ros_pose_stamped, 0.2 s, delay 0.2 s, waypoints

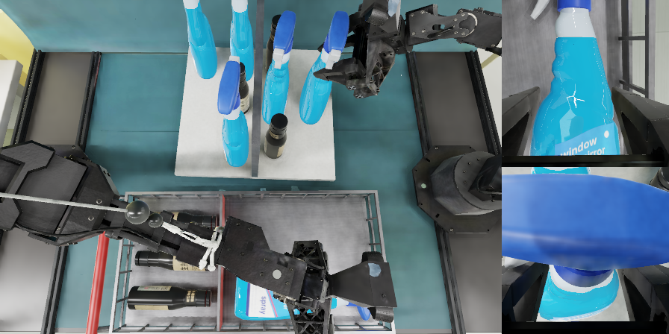R 194 -127 234, 21 73 -65, 97 -20 9, 45. L -217 -116 113, -22 -36 -91, -98 4 22, 54. Camera -140 5 688, 28 1 -96, 0 -100 0
right_pose: {position: {x: 0.1941, y: -0.1267, z: 0.2337}, orientation: {x: -0.693, y: -0.587, z: -0.350, w: 0.232}}
right_gripper: {position: 0.0452}
left_pose: {position: {x: -0.2171, y: -0.1161, z: 0.1130}, orientation: {x: 0.691, y: -0.690, z: 0.053, w: 0.211}}
left_gripper: {position: 0.0542}

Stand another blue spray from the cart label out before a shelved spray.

right_pose: {position: {x: 0.1933, y: -0.1275, z: 0.2316}, orientation: {x: -0.692, y: -0.591, z: -0.343, w: 0.231}}
right_gripper: {position: 0.0642}
left_pose: {position: {x: -0.2240, y: -0.1289, z: 0.0823}, orientation: {x: 0.687, y: -0.693, z: 0.059, w: 0.211}}
left_gripper: {position: 0.0537}
